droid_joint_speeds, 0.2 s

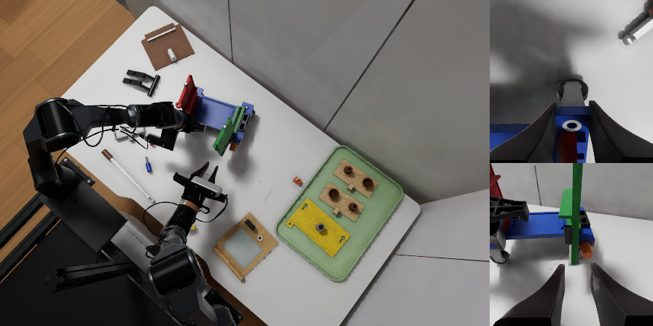R joints 64 117 -39 57 -60 -18, 308 -20 116, 90 24 -35, 27 -96 3, 25. L joints -29 118 -70 17 40 118, 371 152 61, 23 9 -97, -35 94 0, 30. Camera 204 -239 1191, 16 14 -98, 64 -77 0

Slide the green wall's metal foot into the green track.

[-0.02, 0.17, -0.11, 0.07, -0.06, 0.10, 0.74, 0.00, 0.00, 0.00, 0.00, 0.00, 0.00, 1.00]
